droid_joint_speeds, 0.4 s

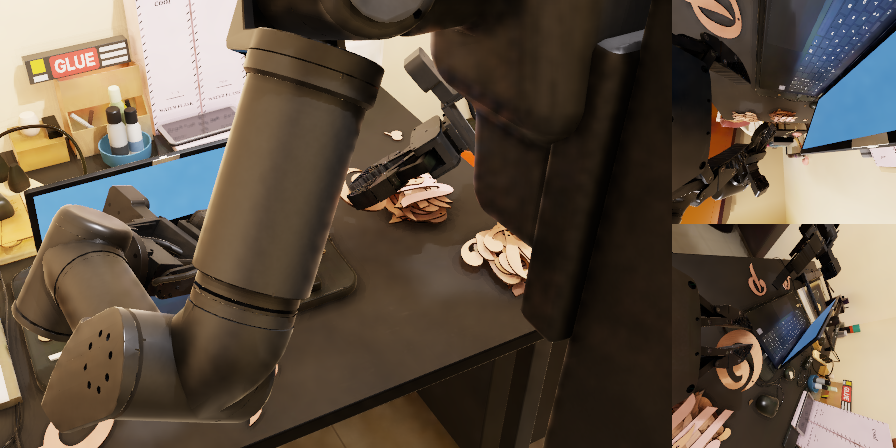R joints -6 -35 37 -112 -26 38 19, 377 -3 135, 35 72 -60, 83 -54 -16, 27. L joints 17 30 11 -102 86 68 -11, 311 153 159, 37 -83 -42, 5 -43 90, 105. Camera -487 483 838, 70 -37 -61, -46 -89 0

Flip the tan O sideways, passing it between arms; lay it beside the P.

[0.28, -0.07, -0.16, 0.31, -0.16, -0.98, 0.52, 1.00, -0.28, -0.10, -0.15, 0.37, 0.12, 0.10, -0.19, 0.00]
